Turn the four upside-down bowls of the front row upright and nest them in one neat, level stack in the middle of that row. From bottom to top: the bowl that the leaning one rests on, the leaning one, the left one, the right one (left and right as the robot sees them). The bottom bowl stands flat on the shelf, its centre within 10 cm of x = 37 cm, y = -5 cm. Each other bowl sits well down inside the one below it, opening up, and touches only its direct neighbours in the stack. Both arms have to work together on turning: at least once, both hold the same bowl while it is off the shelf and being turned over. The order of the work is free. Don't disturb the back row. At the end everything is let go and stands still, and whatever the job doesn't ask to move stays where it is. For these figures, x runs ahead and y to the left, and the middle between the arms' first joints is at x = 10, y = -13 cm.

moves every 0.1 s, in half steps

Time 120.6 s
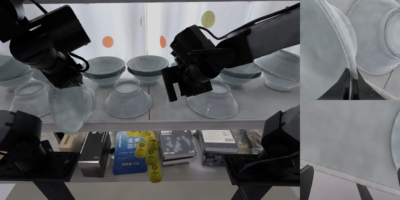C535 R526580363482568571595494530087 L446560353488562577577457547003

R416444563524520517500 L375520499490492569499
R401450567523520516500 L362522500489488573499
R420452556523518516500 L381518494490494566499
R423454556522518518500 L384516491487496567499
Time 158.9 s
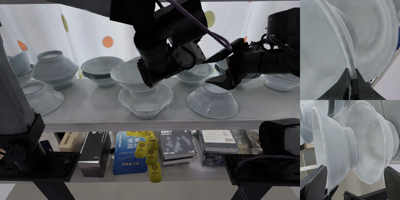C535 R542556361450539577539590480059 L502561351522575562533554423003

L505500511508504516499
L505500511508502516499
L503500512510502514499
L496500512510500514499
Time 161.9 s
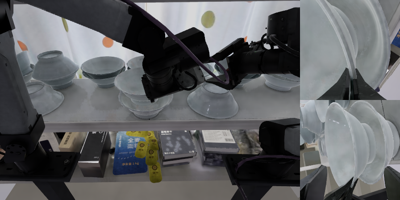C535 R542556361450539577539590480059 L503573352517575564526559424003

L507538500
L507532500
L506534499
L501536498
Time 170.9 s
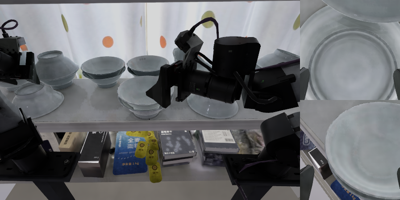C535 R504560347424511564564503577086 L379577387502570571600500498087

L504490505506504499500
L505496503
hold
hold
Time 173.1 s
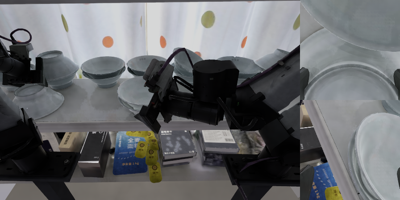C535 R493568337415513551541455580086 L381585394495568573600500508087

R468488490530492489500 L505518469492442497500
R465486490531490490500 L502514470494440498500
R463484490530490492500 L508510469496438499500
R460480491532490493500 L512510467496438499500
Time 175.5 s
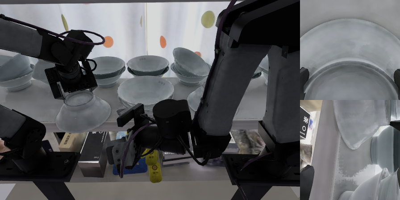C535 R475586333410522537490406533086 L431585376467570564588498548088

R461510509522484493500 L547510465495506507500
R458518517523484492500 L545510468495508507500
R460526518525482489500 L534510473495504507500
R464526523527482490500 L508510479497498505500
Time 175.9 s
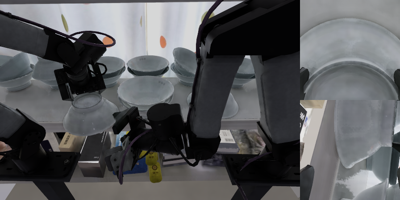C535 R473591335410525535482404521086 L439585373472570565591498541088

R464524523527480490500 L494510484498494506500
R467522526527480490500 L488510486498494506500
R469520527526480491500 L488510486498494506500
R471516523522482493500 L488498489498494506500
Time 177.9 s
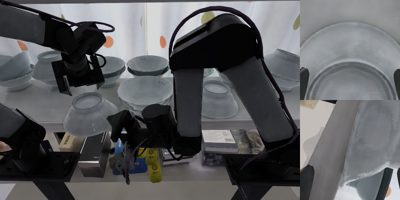C535 R467599343408528527471404498086 L439578373470572563590500543088

L492490504
L492494501
L492496501
L493498503
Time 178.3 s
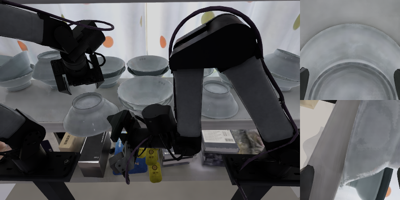C535 R467599343408528527471404498086 L438577373470571563590500543088

L496498502
hold
hold
hold
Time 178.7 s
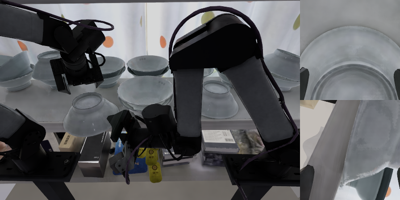C535 R467599343408528527471404498086 L438577373468570564590501543088

hold
hold
L505490489
L511480478
L511470474
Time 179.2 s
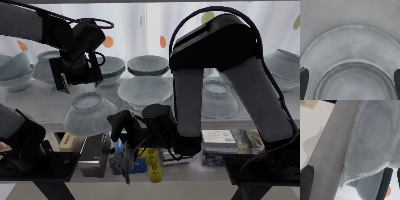C535 R467599343408528527471404498086 L438575372468570564590502543088

L511466474504498498500
L491476491510492500500
L477484508515488503500
R490498500 L453490528524486505500
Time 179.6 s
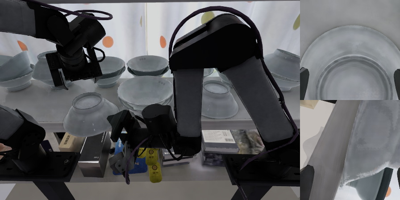C535 R467598343408527527471404498086 L437571371467567567589500545088

R480494503503500500500 L437494541530484507500
R479494502 L442498540530488507500
R477502501 L442502540528498505500
R476510500501500491500 L440506539528506503500
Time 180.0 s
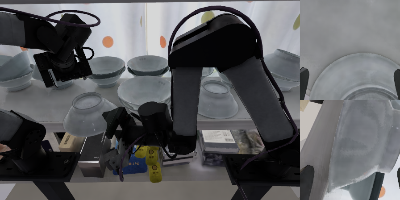C535 R463595344407523528475403496086 L425571375458557570585497553088

R478514499500500490500 L445508532523508502500
R476516503500500490500 L456506520517526500500
R478522504499500487500 L463510510511540498500
R482524502499500487500 L478510507508538499500
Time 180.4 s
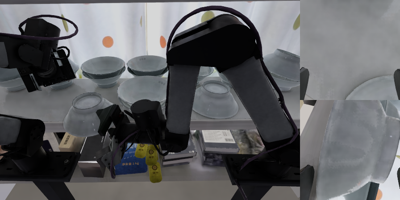C535 R458594345406522528476403496086 L411572374456552574584495554088

R482526502499500487500 L491504499504548501500
R478528504499500487500 L499500494500558503500
R472526505499500487500 L486498478497560508500
R474524506498500489500 L495492469495566511500
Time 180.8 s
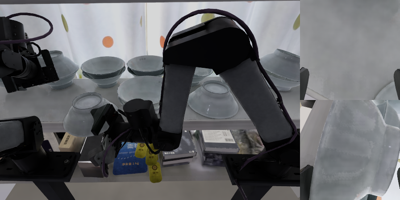C535 R453594346407522528476403495086 L402569370463549579590497544088

R486524502498500489500 L512490467490576515500
R496526499498500489500 L519482467490578515500
R502514497498500489500 L525462476493578513500
R504502498498500489500 L530450485500578510500
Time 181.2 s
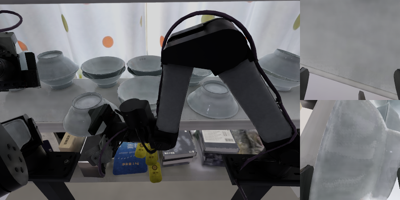C535 R452595346407524528474403496086 L395566361475554580596507525088

R504484501497502493500 L538460498502570504500
R503462502498504499500 L541478505503560500500
R501436506500506507496 L543490511505548496500
R501422508500508510500 L538490515508536496500
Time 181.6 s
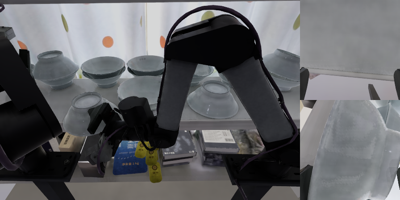C535 R452593346407525528473404496085 L397563359489556582599510506088

R503422517501510513491 L530490517511526495500
R501420523498512516493 L524488515511520495500
R497420528499512519476 L521488515511516495500
R496420534500514520479 L518490516509514494500
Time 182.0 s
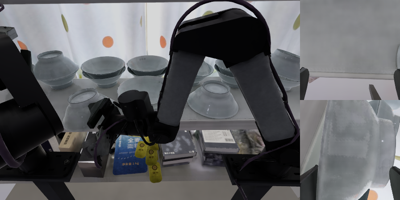C535 R452587348407521530477403497064 L398563359494555583600510501088

R489418536499514522463 L517490514509512494500
R484414536501512523474 L513492512508510496500
R481410533501512523460 L507492510506508499500
R481410533501510523466 L503492507
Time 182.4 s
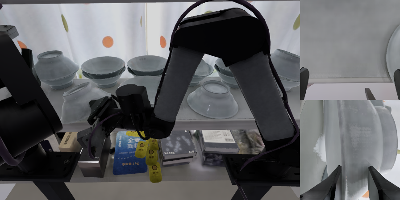C535 R449580353407513534485401496021 L400562361499554584600507497088

R477404540500512524476 L499494504
R479428546494512515484 L498496503
R477454550491512509490 L496496502
R476470547489512502494 L496498502
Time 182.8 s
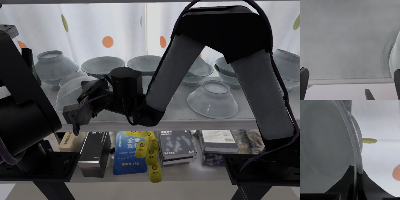C535 R443565360408498538500400494003 L401562361500553585600507496088

R480492535488508496500 L496498502
R494482518492508497500 L496498502
R509474509496506499500 L497498500
R516468502497506500498
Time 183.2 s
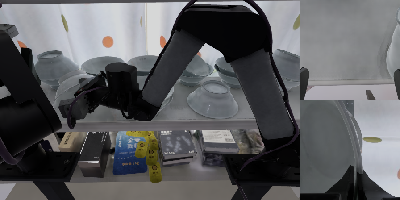C535 R442564363408500540499400497003 L400562361499553585600508496088

R519464501497506500498
R523460499497506500498
R524456497
R525452496
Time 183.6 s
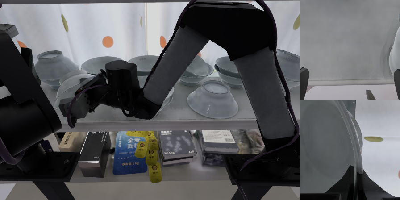C535 R442564363408502540497400498003 L400562361499553585600508496088

R525448496
R526444494499504504498
R523446495501504506498
R520448497501504508498
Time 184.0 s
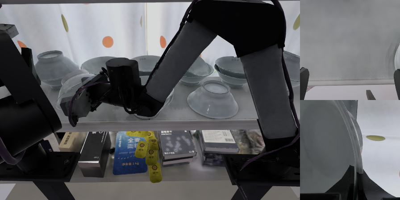C535 R444563362409505540494400499003 L400562361499553585600508496088

R517448497501504508498
R514450498501504508498
R514450498501504508498
R514450498503504510498
R514450498503504510498
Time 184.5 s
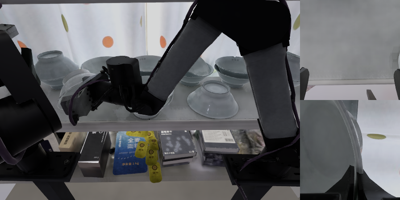C535 R445562362409506541494400500003 L400562361499553585600508496088

R508454496505502511498
R502464497503500510498
R501478498503500507498
R498490499
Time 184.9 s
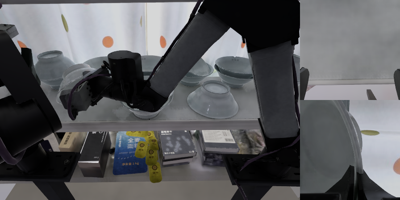C535 R446558363409503542496400499003 L400562361499553585600508497088

R498492499
R498492499
R500492500
R498492499
R500494500
R498496499
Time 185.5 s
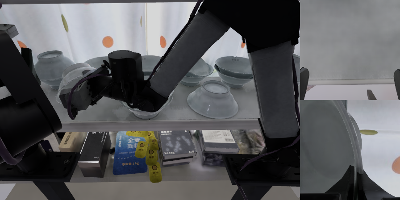C535 R446557363409502543498400499003 L400562361499553585600508497088

hold
hold
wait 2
R503488492498498503498
R508474486497494508498
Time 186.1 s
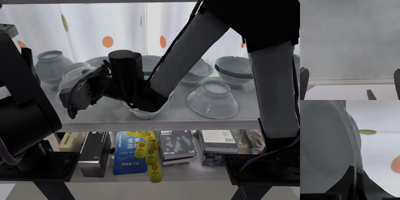C535 R446557363409501543498400499003 L400562361499553585600508497088

R520450472492492514498
R530426462490490520498
R526420460489490522498
R528420454487492522498 L507502505502502501460
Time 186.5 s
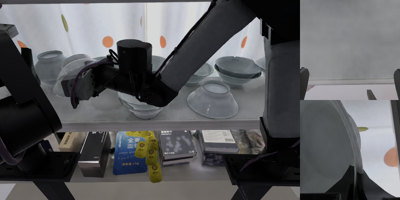C535 R451546359409494541508400503003 L400562361499553585600508497080

R533432450482494522498 L512502511505502503460
R539442449477496518498 L518504516507504505469
R529466467482498512498 L515512513503502502491
R535472471479502509498 L522524518503502502495
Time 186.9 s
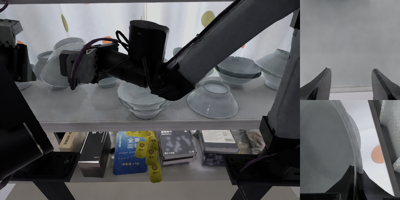C535 R457532352410484540522403510003 L403559363499549587599513493041

R545484471475506507498 L530530527507504505500
R556486464471508506498 L539528535513506507500
R540492472476504503498 L520520527511498505500
R545494475475506504498 L518514530515496506500
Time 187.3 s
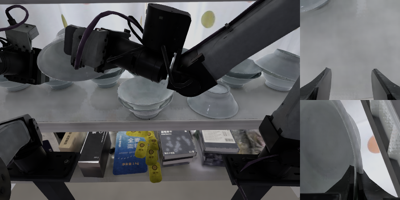C535 R465524347413479544532407519003 L410561367505544590598517487041

R552506478472508502498 L526512536521498508500
R563516471468510500498 L541514542525502510500
R569514468464508502498 L544506539530502509500
R574516472465510504498 L538494537535496510500
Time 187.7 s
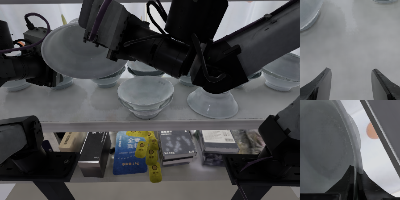C535 R476519342416477550542414529003 L421563372512534593595523479041

R575526475464510502498 L534488534539494508500
R574540479464510499498 L535480527537494507500
R574550482463510496498 L535474520538492505500
R576554483465510494498 L536466516539492503500
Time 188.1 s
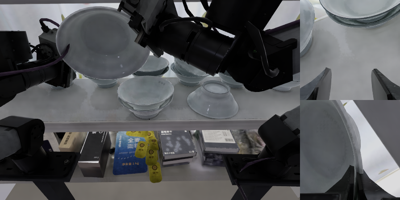C535 R491516338422476557552425540003 L432561374519519596592531476041

R548554488475508490498 L516476512530488502500
R547560492477508488498 L511472505529488501500
R552570493476510485498 L517464497530490502500
R567576492475510487498 L537460490532498503500
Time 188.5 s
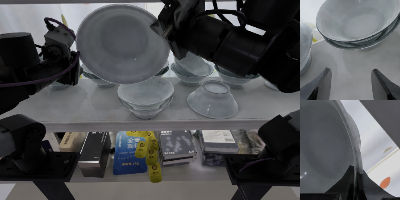C535 R502518337426479564559434546003 L439556374522505597592534478041

R546562494480506486498 L522474493524494505500
R548562502482510487498 L514468488521492505500
R549572508483512483498 L518462481523494506500
R561582507483514483498 L537456472524502507500
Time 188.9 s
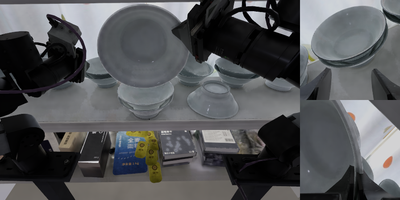C535 R514520338432481571566443548003 L447549370528494596590537476041

R543572506487510481498 L521466481518496506500
R516558502493506478498 L511464481515494506500
R491550496499500474498 L514458473514496508500
R479550492501496471498 L527444463517504507500
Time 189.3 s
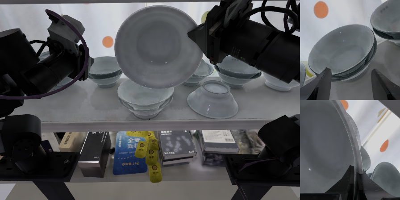C535 R521522339437482576571448547003 L453543365534487593588540474041

R477548491501494474498 L518448471514502505500
R475546490501494474498 L511446471511500505500
R478540489503494475498 L514444466510502507500
R483532493502494480498 L527438455510510507500
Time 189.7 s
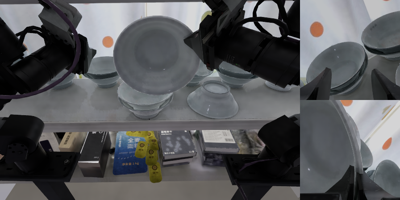C535 R519526339435487575567444548003 L458533358541481589586542470041

R491522496502496487498 L518454468509504509500
R497510498502496494498 L512456467507504510500
R497502498 L513454460507508510500
L523444447507516510500
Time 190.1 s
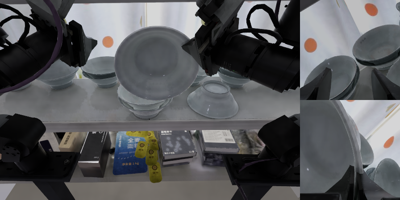C535 R518528338433490574563440549003 L462524351549478584582543463041

R500494500 L517458463505510511500
R502494501 L516464460505510513500
R502496501 L520466451506514516500
L531462436507522517500
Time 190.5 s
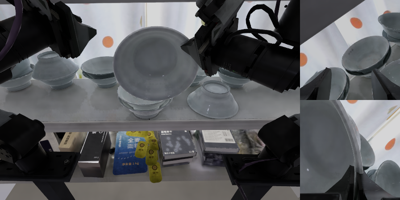C535 R518528338432490573563440549003 L466517343560478577576545454041

L520472455507514515500
L521488454507512517500
L528500444506514519500
L530504448506514519500
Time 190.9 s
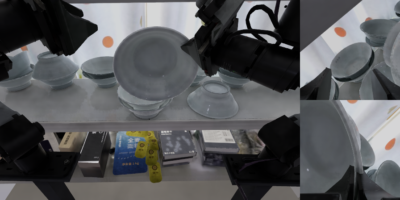C535 R518528338432490573562439549003 L471513333569481569568549446041

L533522454508508520500
R502496501 L529536467506502519500
R502496501 L532544462506502519500
L528540468507502517500
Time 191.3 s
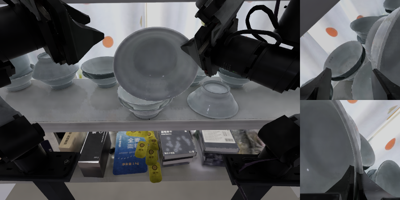C535 R518528338432490573562439549003 L475516328572485568564553444041

L523542477507502515500
L519544487508500513500
L522548486510500514500
L525550493511500515500
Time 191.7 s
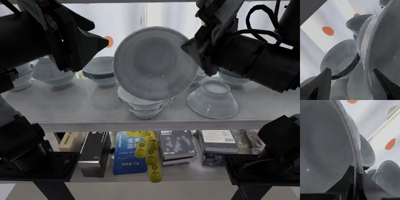C535 R518528338432490573563440549003 L477518326572486567563554444041

L524544500510500514500
L521538508509500511500
L522532501511504513500
L523528499511508513500
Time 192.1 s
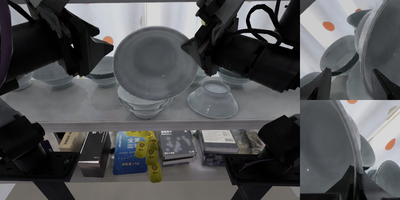C535 R518528338432489573563440549003 L478521328570487570564555446041

L523528499511508513500
L522524503511508513500
L521522498510508510500
L519518494510508510500
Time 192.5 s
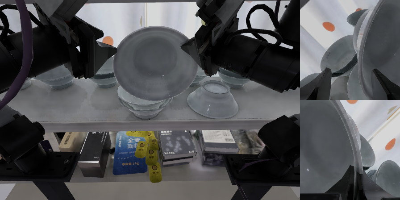C535 R518528338432489573563440549003 L479523330571487570563556446041

L516516492510508510500
L512516494507506510500
L512516494507506510500
L512516494507506510500
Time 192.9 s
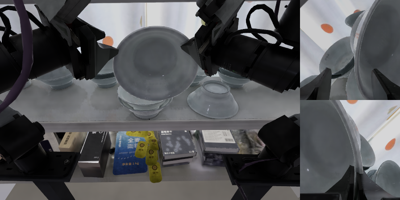C535 R518528338432489573563440549003 L480523329572487568561558446041

L509512494507504507500
L507510497505502506500
L503508500
L500508500
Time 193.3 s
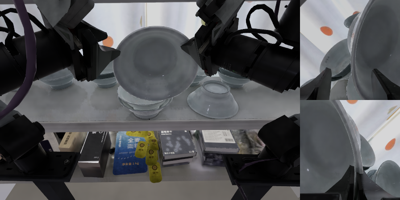C535 R518528338432489573563440549003 L481524329573488567559560446041

L500506500
L500506500
L499504502
hold
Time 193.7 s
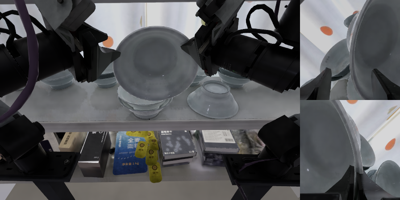C535 R518528338432489573563440549003 L481524329573488567559560446041

hold
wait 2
L507508510
L513516519500496500500
L524522532
